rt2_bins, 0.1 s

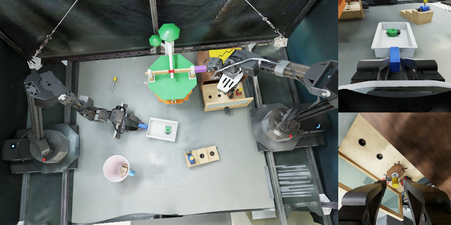R 167 -298 85, -13 -14 -98, 72 -69 0, 27. L 63 101 15, -27 -91 -32, -96 28 1, 16. Camera -184 -12 1019, 28 -1 -96, -9 -100 -1

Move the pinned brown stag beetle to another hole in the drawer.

0 128 128 128 128 128 128 153 128 128 128 128 128 128 255
